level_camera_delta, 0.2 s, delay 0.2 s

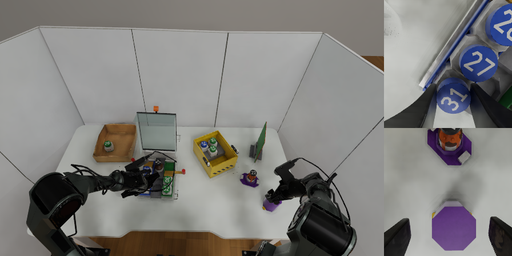R 358 797 346, -16 94 30, 88 0 47, 77. L -197 849 388, -6 95 32, 85 -12 51, 32. Camera 923, 1 76 65, 100 -2 0

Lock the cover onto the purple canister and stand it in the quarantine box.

R511508495499501500501 L500500500500500500468
